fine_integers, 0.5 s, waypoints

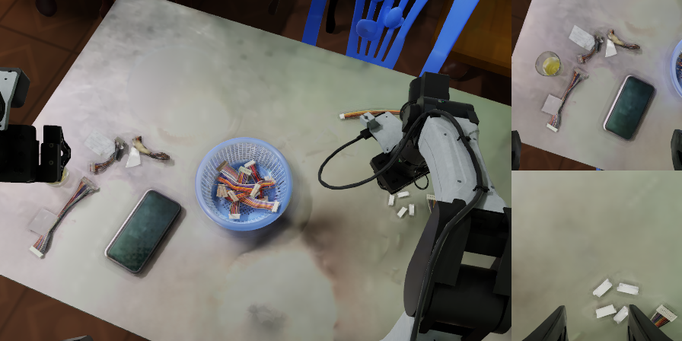R 359 -277 81, 9 2 -100, 54 -84 3, 41. L 268 273 318, 46 -1 -89, 0 -100 2, 98. Camera 0 -42 872, 42 2 -91, 4 -100 0
35880,-27652,8139,30061,8811,1507,4051,26765,27285,31847,30353,47,7462,9820

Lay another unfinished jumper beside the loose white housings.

35941,-7676,11366,28252,14641,246,4034,26769,27284,31864,30349,47,7472,9820
